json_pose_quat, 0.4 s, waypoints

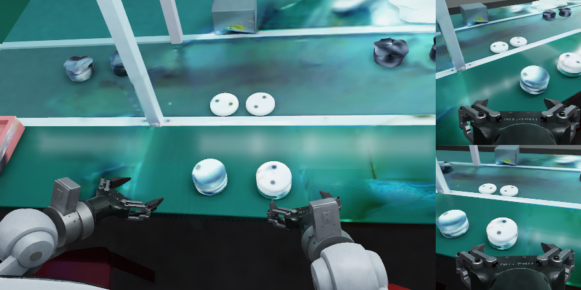R 412 -235 103, 78 20 -60, 25 -97 -1, 102. L 417 101 110, 69 -40 -60, -50 -87 0, 102. Camera 1 -200 855, 58 16 -80, 10 -99 -12
{"right": {"position": [0.412, -0.235, 0.103], "rotation": [0.059, -0.887, -0.109, -0.445], "gripper": 0.102}, "left": {"position": [0.417, 0.101, 0.110], "rotation": [0.117, 0.864, -0.229, 0.433], "gripper": 0.102}}

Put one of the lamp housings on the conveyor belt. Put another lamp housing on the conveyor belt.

{"right": {"position": [0.447, -0.199, 0.079], "rotation": [0.061, -0.891, -0.117, -0.433]}, "left": {"position": [0.461, 0.014, 0.081], "rotation": [0.130, 0.857, -0.266, 0.422]}}
